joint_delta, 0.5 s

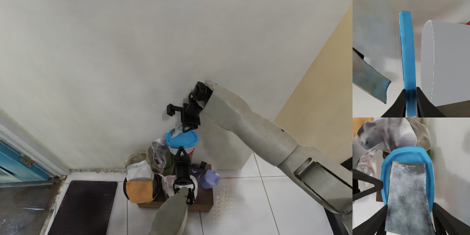R joints -44 -21 54 79 24 -39 80, 617 27 689, -2 32 -95, 100 5 0, 51. L joints -8 7 -30 -87 -80 31 -13, 549 38 595, 100 3 -6, -6 0 -100, 12. Torso joints -472. Base. Camera 157 59 1318, 63 0 -78, 0 -100 -1

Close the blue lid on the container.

R498502501495500494496497 L446532470426494535561488
